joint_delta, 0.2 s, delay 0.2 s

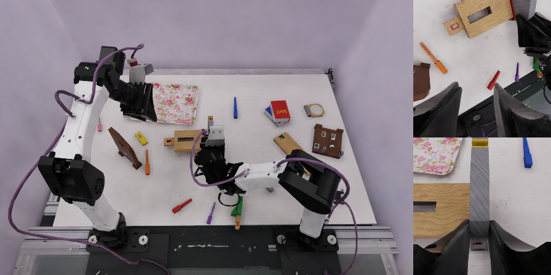R joints 62 103 50 25 56 24, 316 1 100, 97 4 -25, 4 -100 0, 18. L joints -6 96 106 -78 26 3, 321 198 257, 29 -48 -83, -31 -87 39, 41. Camera -189 24 952, 53 -1 -85, 0 -100 0

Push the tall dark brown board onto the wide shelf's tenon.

R500500500500500500488 L493479518443409371499
